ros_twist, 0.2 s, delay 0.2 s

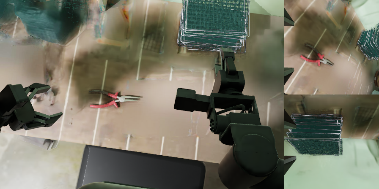R 401 -140 177, 84 9 -54, 54 6 84, 50. L 220 282 130, 43 -56 -70, -79 -61 0, 74. Camera 158 28 907, 16 3 -99, 18 -98 0

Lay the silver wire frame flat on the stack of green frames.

finished: true
